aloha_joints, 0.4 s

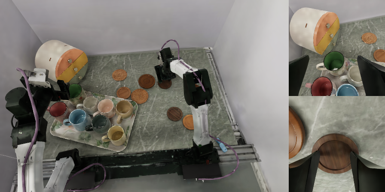R joints 13 129 98 -34 0 -1, 485 -194 23, 41 10 -91, 24 -97 0, 57. L joints 8 41 53 -21 13 11, 282 314 342, 99 -8 -14, -10 -98 -14, 92. Camera -140 -40 909, 50 -2 -87, -7 -100 -2
[0.147, 0.716, 0.924, -0.359, 0.228, 0.189, 0.99, 0.229, 2.256, 1.708, -0.593, -0.006, -0.021, 0.61]

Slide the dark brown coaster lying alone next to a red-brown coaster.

[0.147, 0.716, 0.924, -0.359, 0.228, 0.189, 0.99, 0.208, 2.356, 1.784, -0.630, 0.003, -0.009, 0.61]
